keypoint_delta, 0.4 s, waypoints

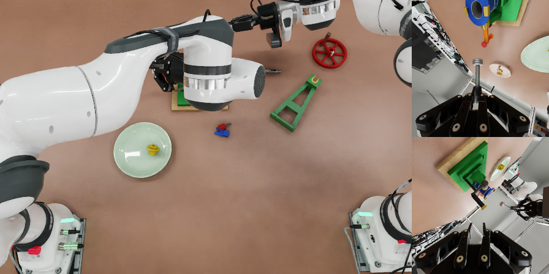R 45 840 669, -97 19 -14, -1 -65 -76, 31. L -167 749 474, -77 48 42, -14 52 -84, 11. Camera 1039, -2 94 33, 100 2 0

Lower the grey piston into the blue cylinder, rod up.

R500500500500497497500503503 L581534523504437562520464540
